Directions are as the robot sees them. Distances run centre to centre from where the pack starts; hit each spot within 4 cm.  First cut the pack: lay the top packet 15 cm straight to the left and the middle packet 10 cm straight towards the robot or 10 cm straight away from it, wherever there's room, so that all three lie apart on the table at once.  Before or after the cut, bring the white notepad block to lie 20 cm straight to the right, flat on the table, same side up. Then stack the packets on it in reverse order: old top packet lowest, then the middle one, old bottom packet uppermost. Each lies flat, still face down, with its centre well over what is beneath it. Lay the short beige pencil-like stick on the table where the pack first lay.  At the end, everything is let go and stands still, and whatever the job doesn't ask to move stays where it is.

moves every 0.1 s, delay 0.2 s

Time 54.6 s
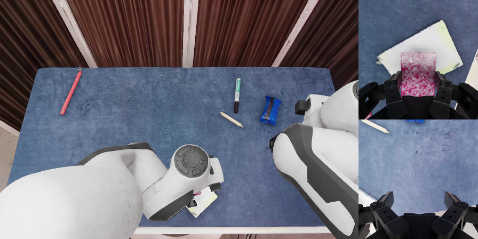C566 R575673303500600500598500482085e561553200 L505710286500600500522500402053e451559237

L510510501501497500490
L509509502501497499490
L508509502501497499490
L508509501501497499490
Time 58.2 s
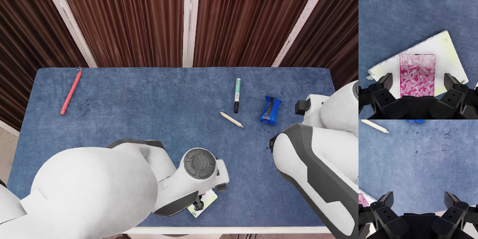C566 R575673303500600500598500482085e561553200 L510717287501600500525500403085e456564245

L463465513
L461472510
L456480509
L454486508
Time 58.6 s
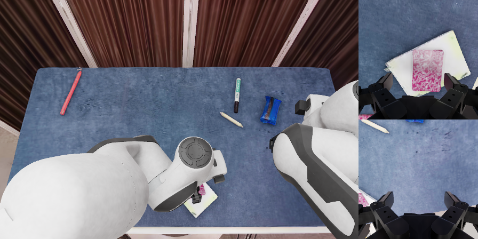C566 R575673303500600500598500482085e561553200 L506709292501600501525500403085e452560240

L458490506
L456493509
L454494511498500501500
L456495510
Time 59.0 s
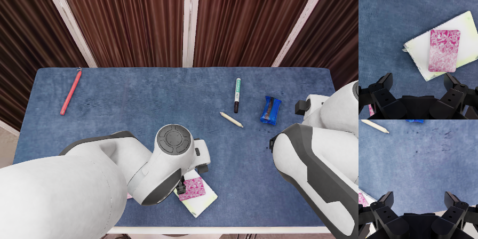C566 R575673303500600500598500482085e561553200 L495706298501600501525501403085e448558236

L455496511
L455496511
L459496509
L459499510
